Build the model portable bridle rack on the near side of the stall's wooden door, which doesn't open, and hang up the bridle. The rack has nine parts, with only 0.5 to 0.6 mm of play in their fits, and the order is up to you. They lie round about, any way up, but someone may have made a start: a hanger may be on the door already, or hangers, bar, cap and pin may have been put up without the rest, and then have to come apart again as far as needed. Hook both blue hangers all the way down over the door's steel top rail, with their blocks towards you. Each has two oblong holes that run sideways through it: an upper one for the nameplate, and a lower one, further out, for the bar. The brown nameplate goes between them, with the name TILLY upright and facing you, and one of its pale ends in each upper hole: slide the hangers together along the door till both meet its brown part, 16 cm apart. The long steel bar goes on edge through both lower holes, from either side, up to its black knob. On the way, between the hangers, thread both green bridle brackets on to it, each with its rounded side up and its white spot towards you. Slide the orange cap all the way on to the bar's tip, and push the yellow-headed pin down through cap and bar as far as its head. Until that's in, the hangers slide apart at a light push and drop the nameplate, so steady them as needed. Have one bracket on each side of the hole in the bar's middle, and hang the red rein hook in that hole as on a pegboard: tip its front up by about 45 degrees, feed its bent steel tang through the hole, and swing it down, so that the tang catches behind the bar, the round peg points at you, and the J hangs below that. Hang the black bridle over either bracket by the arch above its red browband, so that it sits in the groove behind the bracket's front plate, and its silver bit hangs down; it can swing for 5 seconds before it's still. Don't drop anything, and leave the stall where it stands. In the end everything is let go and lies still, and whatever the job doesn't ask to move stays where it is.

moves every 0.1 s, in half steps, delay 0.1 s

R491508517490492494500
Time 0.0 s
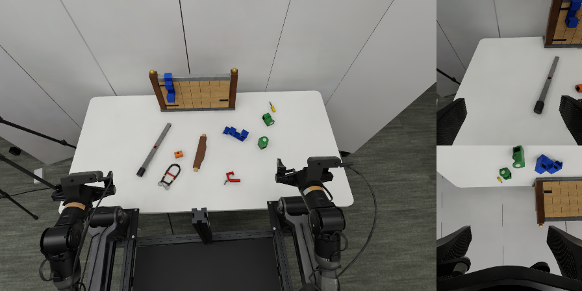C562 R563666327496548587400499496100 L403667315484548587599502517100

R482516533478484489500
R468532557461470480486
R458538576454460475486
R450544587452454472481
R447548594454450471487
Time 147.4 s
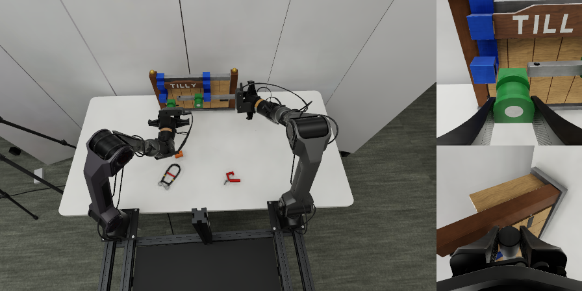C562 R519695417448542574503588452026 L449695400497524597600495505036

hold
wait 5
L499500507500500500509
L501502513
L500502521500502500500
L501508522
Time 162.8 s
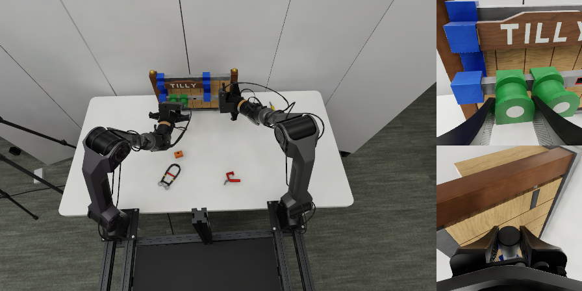C562 R503695416450543575501587450026 L451694406508524597600494493037

R490502494 L492506498
R497502495 L490506499
R503502496501498497500 L490506499
R508502498501500497500 L493506499500498500500
R513504499501502497500 L493506499
R519504501 L493504499501500502500
R524504502500504496500 L491504500
R524504502 L490504499
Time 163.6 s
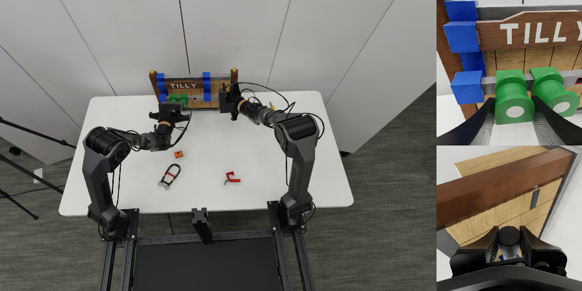C562 R503695416450543575501587450026 L452694406508524597600494493037

R519504501 L490504499503502501500
R513504499501502497500 L490502499
R509502500 L490502499
R505502497501500497500 L490502499
R503502496 L490502499
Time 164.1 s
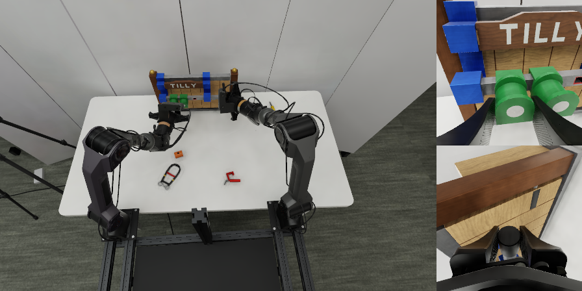C562 R503695416450543575501587451026 L452694406510523597599493491037

R498502497501498497500 L493502499
R494500494 L493502499
R492500493502496499500 L493502499
R490500494 L493502499
R487500493 L493502499
R487500493 L493502499
R489500492 L493502499
R489500492 L493502499
R490500494 L493502499
R490500494 L495502498
R490500494 L495502498
R490500494 L495502498
R490500494 L495502498
R495502496499498498490 L501504497500500500490
R499506498499500498490 L507506496498502501490
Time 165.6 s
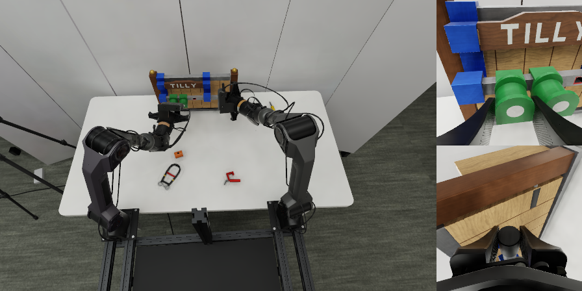C562 R503695416450543575501587451026 L451694406510522597599494491037

R499506498 L504506495
R499504498 L504506495
R498504497499500498516 L504506495498502501514
R498506497499500498516 L504506495498502501511
R502506499499500498510 L501504497498500501506
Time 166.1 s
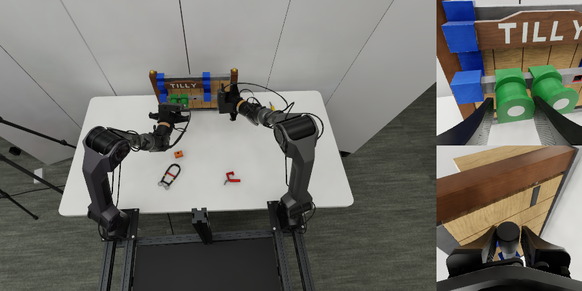C562 R500695415448543574501587451035 L453695406512523597599494489044

R524506510498506497500 L487500505
R530506513498508497500 L483498507
R526506510498506497500 L483498507
R528498496 L484494495
R530490481 L483488482
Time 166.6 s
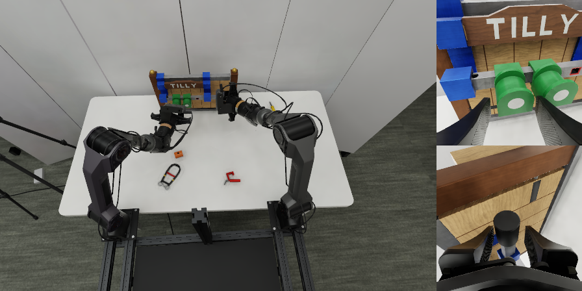C562 R501695415448542574501587451041 L454696405513524596599495488048

R536480462497502499500 L486484467
R538472449497502504500 L492474457501496497500
R540472452492508518493 L501472469496490500460
R538472458488516532493 L508470486491486500460
R533478473482522549481 L513476499487486501468
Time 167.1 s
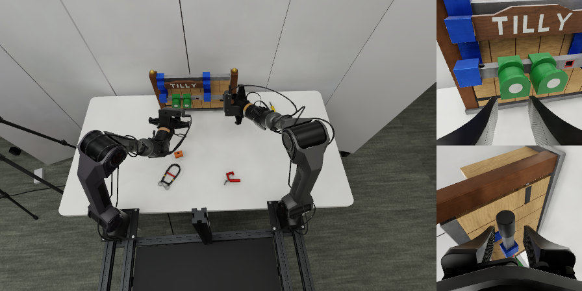C562 R509692409450543575495585447036 L453695398510527596599496491022

R530482481477526561484 L518478508487488498489
R526490490472530568474 L512480509494492497500
R521496493470530569481 L506482506498496497500
R516500496468528570500 L500484504
R513506499469528572500 L502482503
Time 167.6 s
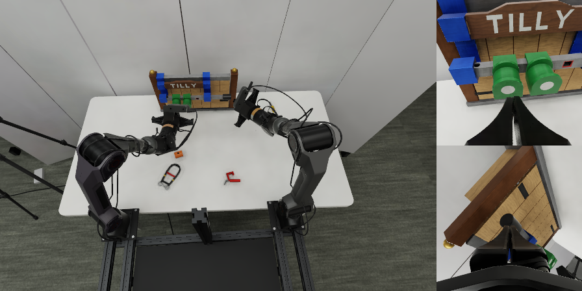C562 R516689407450537578452563439000 L456694399504535593600497497000

R509516504467526571500 L500480504504498495500
R504518507467526571500 L501480506504498495500
R495516512470520565500 L500484504
R486512517475516558500 L499490503
R481506524483510539500 L500496500
